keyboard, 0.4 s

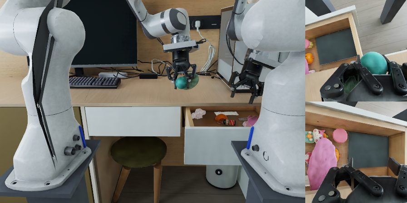R 358 311 846, -36 87 -34, -93 -37 4, 80. L 121 268 926, -1 90 -43, -95 13 30, 51. Camera 348, -1 34 94, 100 3 0

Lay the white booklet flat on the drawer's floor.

R> d18 r37 w7 i1 l5 x1 L> d35 s30 x39
